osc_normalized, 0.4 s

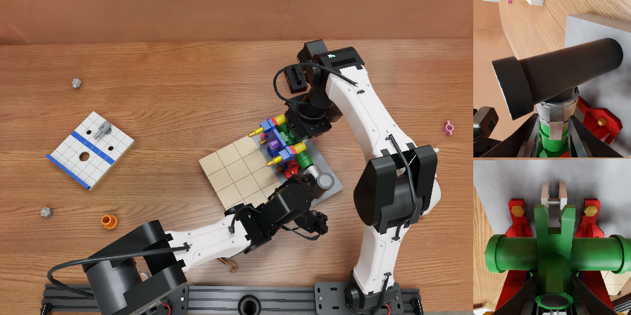R 373 -109 135, -12 23 -97, -88 -48 0, 26. L 258 -133 117, 62 -59 -51, -25 47 -85, 25. Camera 25 33 888, 36 0 -93, 0 -100 0

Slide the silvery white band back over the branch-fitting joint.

[0.000, 0.000, 0.000, 0.000, 0.000, 0.000, 1.00, 0.005, -0.007, -0.006, 0.001, 0.001, 0.004, 0.48]
